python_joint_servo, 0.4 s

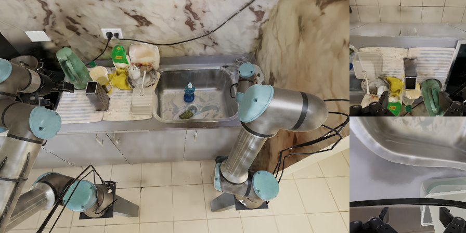R joints 73 -72 118 -157 -113 61, 569 -524 327, 21 -47 -86, 97 17 14, 87. L joints 72 -126 111 -103 -82 -16, 378 443 650, 48 0 -88, 0 100 0, 88. Camera -122 -4 1257, 50 -2 -86, -5 -100 -1
right.servo_j([1.282, -1.259, 2.057, -2.736, -1.978, 1.071])
right.gripper.move(0.087)
left.servo_j([1.263, -2.193, 1.940, -1.797, -1.431, -0.276])
left.gripper.move(0.088)

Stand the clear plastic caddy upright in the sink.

right.servo_j([1.283, -1.207, 2.013, -2.748, -1.975, 1.062])
right.gripper.move(0.046)
